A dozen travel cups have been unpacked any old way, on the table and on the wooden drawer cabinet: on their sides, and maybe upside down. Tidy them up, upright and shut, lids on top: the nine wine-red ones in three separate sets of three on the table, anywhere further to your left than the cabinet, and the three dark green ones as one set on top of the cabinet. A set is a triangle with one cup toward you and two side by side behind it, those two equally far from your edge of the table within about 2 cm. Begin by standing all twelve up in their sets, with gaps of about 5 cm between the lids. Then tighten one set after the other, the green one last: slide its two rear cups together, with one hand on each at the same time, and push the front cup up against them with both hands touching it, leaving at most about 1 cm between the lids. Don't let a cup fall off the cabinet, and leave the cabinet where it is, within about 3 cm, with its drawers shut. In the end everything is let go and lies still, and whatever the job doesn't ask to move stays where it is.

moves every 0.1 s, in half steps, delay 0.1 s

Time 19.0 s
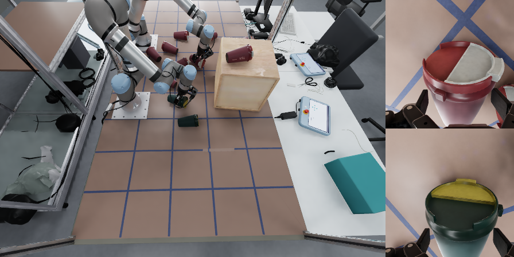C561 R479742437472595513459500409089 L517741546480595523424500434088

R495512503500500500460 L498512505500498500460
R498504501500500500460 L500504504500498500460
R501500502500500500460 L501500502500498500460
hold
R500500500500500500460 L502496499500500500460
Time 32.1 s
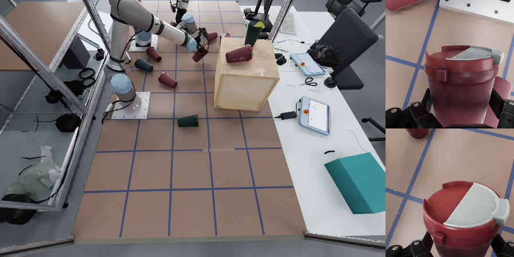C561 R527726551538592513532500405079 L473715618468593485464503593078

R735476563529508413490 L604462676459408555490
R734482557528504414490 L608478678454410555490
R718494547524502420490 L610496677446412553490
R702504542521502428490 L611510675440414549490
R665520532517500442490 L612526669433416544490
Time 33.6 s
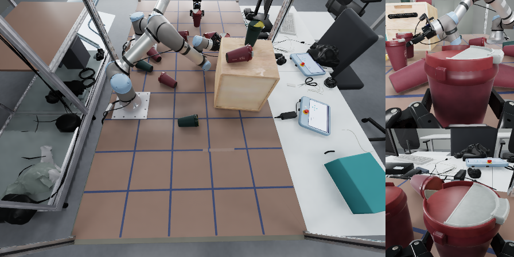C561 R581729565586543527529501404079 L518725680501512401400501499078

L506514508496496500490
L504506503
hold
hold
hold
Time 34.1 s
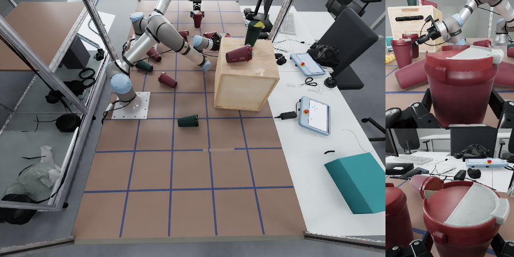C561 R582728565586543527529501404079 L519727682504509400400501497078

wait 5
R501508502 L498508501500504500490
R501516502499502498490 L498516501500508500490
R501520502 L498520501500510500490
R501526502 L499524498500510500490
R501524502 L499522498500510500490
R500520500 L499518498500508500490
R500514500500502500514 L499512498500506500514
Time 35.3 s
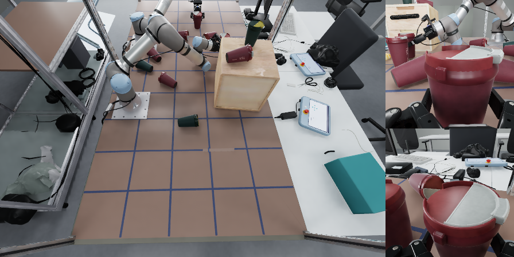C561 R582730565587542526528500404079 L519730682499509400400500501078

R500510500500502500510 L500508500500504500510
R498506501500502500510 L500504500500502500510
R498506501500500500510 L501502502500500500510
R464488492500500500510 L501498538500500500510
R432470481 L504494572
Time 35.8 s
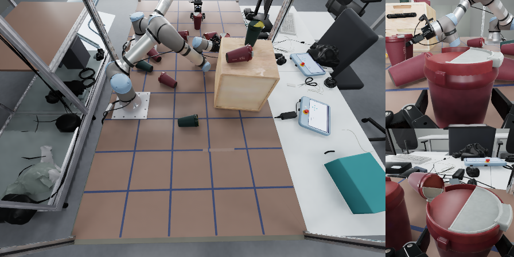C561 R581731565587542525528500404089 L519731682497509400400500503089

R391438459498498510500 L525484602524510499500
R364404442495496516500 L547472617547520496500
R355380420491494530500 L573466597572530492500
R352364405487494540500 L593460571592538486500
R363358386485496550500 L609462527602538479500
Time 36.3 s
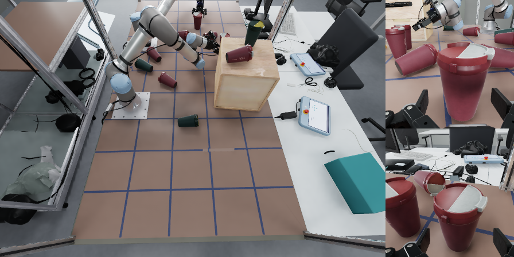C561 R566722559584548525529500404089 L524729695490525404401501510088

R373356372484500556500 L620460492606538474500
R388360357485508557500 L623460450608536469500
R402366346484516560500 L624464418605534468500
R418368337486522559500 L618464385602532463500
R431370331486528561500 L611462362601530461500
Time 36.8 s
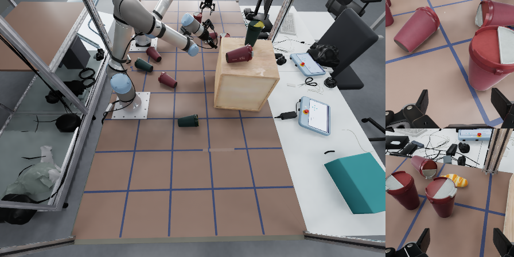C561 R549700540568571519527500404089 L541724693479572434405502532088

R443366329488530560500 L595454339597532457500
R453358331490530559500 L579446322593534454500
R466350333491526556500 L545444308587540451500
R474344336493524556500 L515442299581546452500
R494342336494518553500 L479462295572550452500
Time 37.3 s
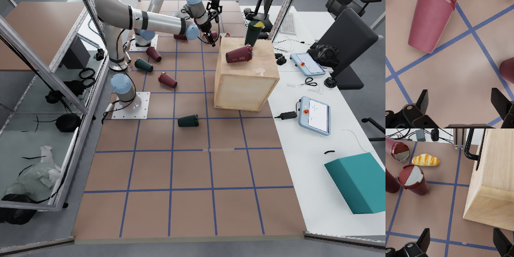C561 R542681516544590506513500401089 L555718669490598481413501550088

R511342334494512550500 L452480293566554453500
R537348332496506545500 L438510309554550456500
R558356328499502541500 L431532326544548459500
R582372327498498535500 L442554366533538467500
R597384326498494530500 L455568400525530474500
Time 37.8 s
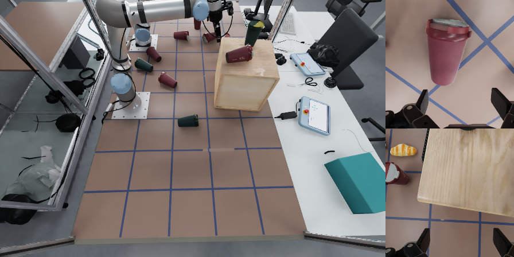C561 R546658491521598501507499400089 L549717640513598513429500571088

R608402330498492526500 L470556437516520483500
R613416336499490523500 L481540463510512488500
R606436353500490518500 L490522480506506495500
R599450370500490513500 L494510489
R583474394501490511500 L495506496
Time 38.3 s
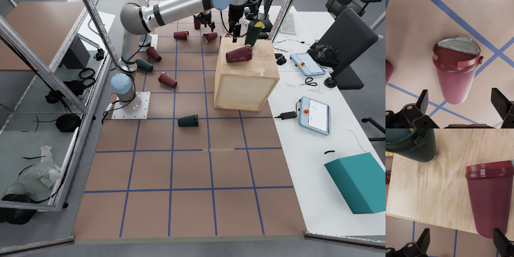C561 R562643467508600500511499401089 L545724630524595519437500578088

R568492413500492509500 L496504497
R546502440500494504500
R528504463
R514504479
R506502490
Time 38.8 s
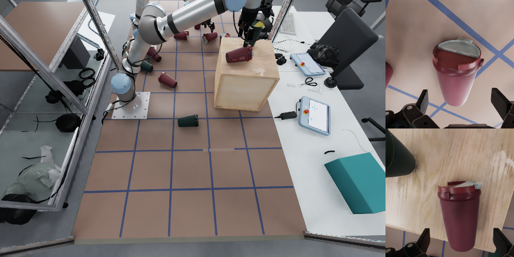C561 R572641455504600500515500401089 L545725629524595520438499578088

R502500495
hold
hold
hold
hold
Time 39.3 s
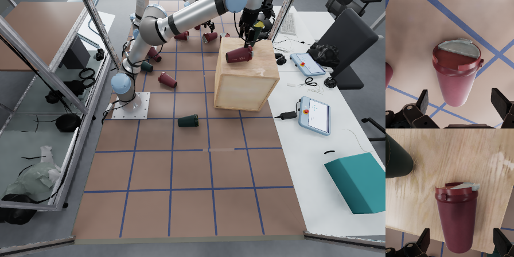C561 R573641454504600500515500401089 L545725629524595520437499578088

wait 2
R502524504499498503500 L507520505
R504546507499494503500 L512542510
R506574508499492503500 L519568515
R505592509501492502500 L523588518
R504594507 L521592519
R503592505 L521590519
R500578504 L517578516
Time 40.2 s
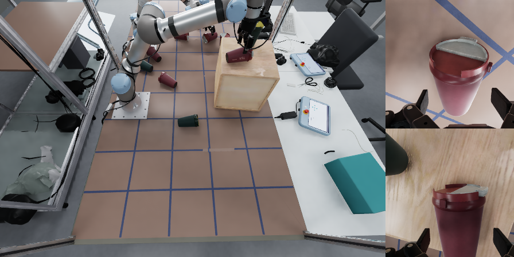C561 R574652454502600501518500402089 L547734631524595520437499578088

R499566503 L515566512
R499544503 L511546508
R499526503 L507530505
R501512502499500498460 L504516503499500498460
R500502500499500498460 L500506500499500498460
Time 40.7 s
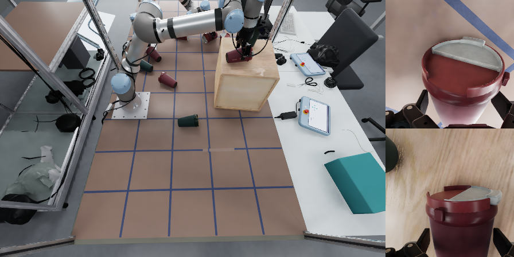C561 R574661455502600501519501402089 L549743633524595520437499578088

R498498501499500498460 L500502500499500498460
hold
R498496501500500500460 L495500498498500501460
R498496501500500500460 L495500498499500503460
R499496503500500500460 L495500498499500503460
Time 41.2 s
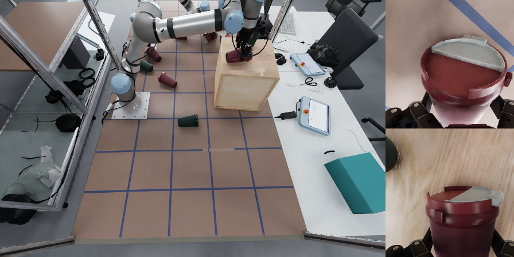C561 R574662455502600501519500402078 L550743634525595519437500578078

R501498502 L495500498
R501498502 L495500498
L495500498
L495500498
L495500498
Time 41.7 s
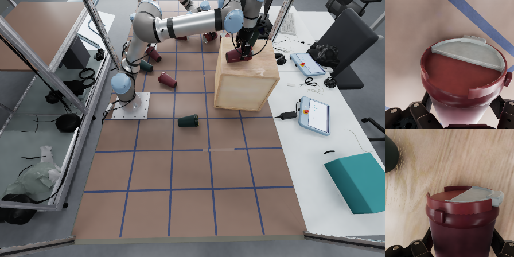C561 R574661455503600501519500402078 L550743634524595519437500578078

L495500498
R490478512502492495490 L494466483499492503490
R479456524502484490490 L491432469497482504490
R450442555508464476490 L488404434491460509490
R422434585513446464490 L487382405485440515490
R397446610519430454490 L483388389469426523490
R378458626525420449490 L482400383458418528490
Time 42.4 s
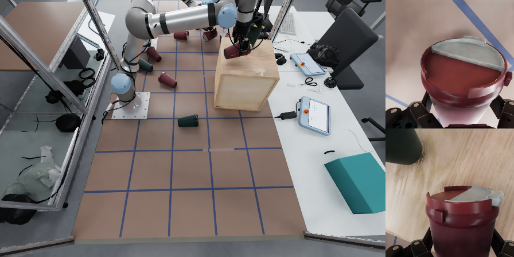C561 R569655461510599504531501405078 L549735627518597519427501568078

R364486633532416448490 L481418384444414531490
R353508639534414449490 L482432388436414533490
R346538638539414453490 L485448388431412527490
R342560638542416456490 L488456389430410521490
R342584634545418461490 L493468386430408513490
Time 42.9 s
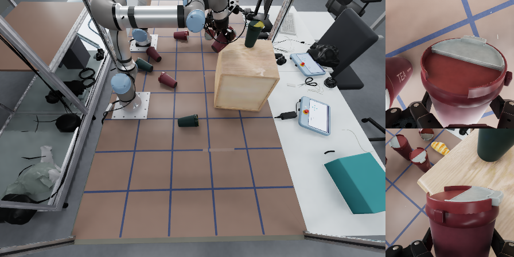C561 R552653478528593526565502424078 L547724612501600497406502535078

R341600632547422465490 L497476385429406507490
R342610629550424470490 L502482386428410499490
R343616628552424473490 L506488389423412495490
R344618630554424479490 L509496399418422486490
R347618631556424482490 L510500407412432478490
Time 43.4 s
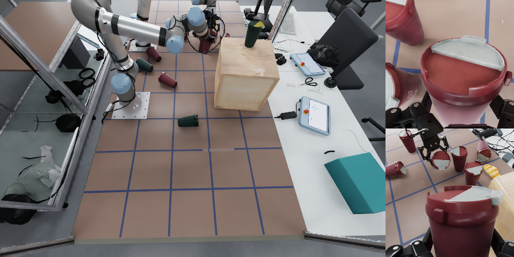C561 R528666498525577558591502458078 L547722595507592462401502487078

R349616634556424487490 L512506422413444471490
R351616635556424491490 L511510434415454465490
R353618639555426497490 L507516449424466467490
R355616642553426502490 L506520459434474469490
R356618644550426506490 L501528470449482475490
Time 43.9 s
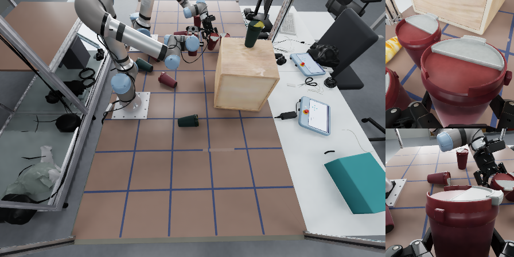C561 R504686521497553585600501502078 L550724582538562431412502453078

R357618646548426509490 L500534478460488480490
R360618647545428513490 L497528486473494487490
R362618648542428516490 L497520490485496492490
R366620646539430518490 L497512495491498496490
R369620642535432520490 L496506497
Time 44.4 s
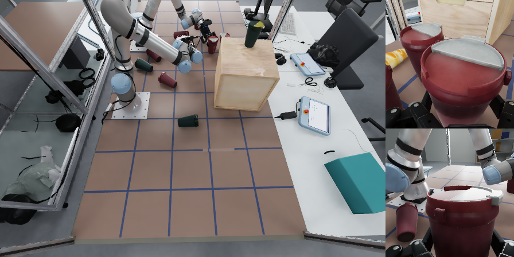C561 R485702540465533587593501537078 L551728579547544424415501447078

R380616629531438520490 L496502497
R390610618527444518490
R412600595522454516490
R429592575515464512490
R451568550509476509490
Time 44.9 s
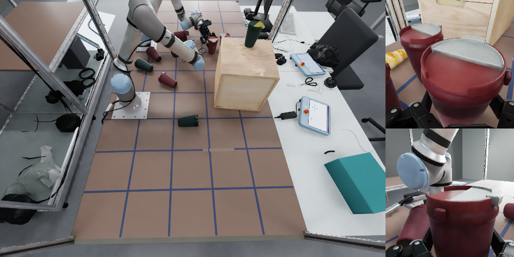C561 R466720562433514573574501567078 L551729579548542423415501447078

R470546529505486506490
R483526515504492503490
R492514506
R495508503
R498504501
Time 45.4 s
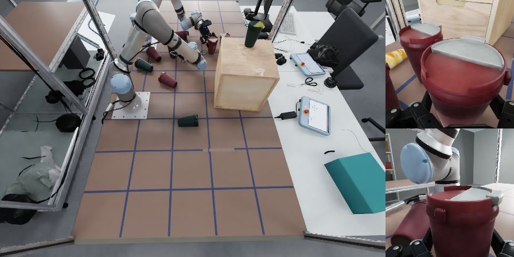C561 R461727566427509568568500573078 L551729579548542423415500447078

hold
hold
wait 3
R500508500 L500508500
R500516500 L500516500
R500522500498500501490 L500522500500502500490
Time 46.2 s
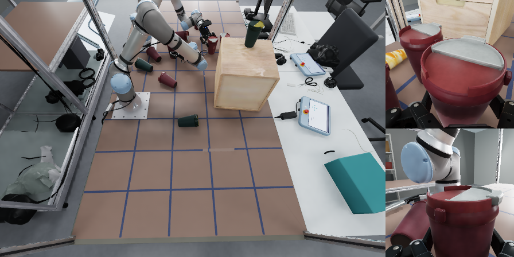C561 R461728567427509568568500573078 L551729579548542423415500447078

R499526498 L500526500
R499522498 L500522500
R497518499 L500518500
R497512499498498501514 L500514500500502500514
R499508498500498500511 L500510500500502500510
